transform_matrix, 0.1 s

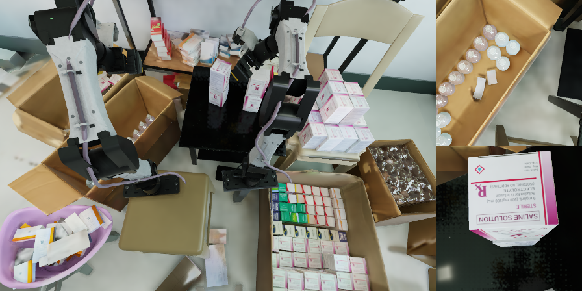R 344 -161 248, 29 53 -80, 84 -55 -6, 94. L 278 222 315, 47 -2 -88, 0 -100 2, 94. Camera -202 -8 790, 41 -8 -91, -9 -99 4
right matrix: 0.469 0.835 0.286 0.344 0.647 -0.546 0.532 -0.161 0.600 -0.064 -0.797 0.248; gripper: 0.094
left matrix: 0.881 -0.004 0.473 0.278 0.006 -1.000 -0.021 0.222 0.473 0.021 -0.881 0.315; gripper: 0.094

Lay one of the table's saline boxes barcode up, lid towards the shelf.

right matrix: 0.410 0.865 0.289 0.352 0.655 -0.500 0.566 -0.150 0.634 -0.043 -0.772 0.249
